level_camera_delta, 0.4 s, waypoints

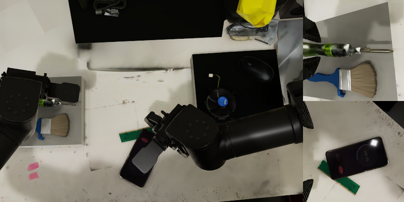R 42 1035 89, -5 100 -3, -74 -1 68, 94. L -359 1006 195, -30 95 2, -8 -1 -100, 31. Camera 1117, 0 98 19, 100 0 0

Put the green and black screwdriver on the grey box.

R466507478503482497501 L470514507501487500469
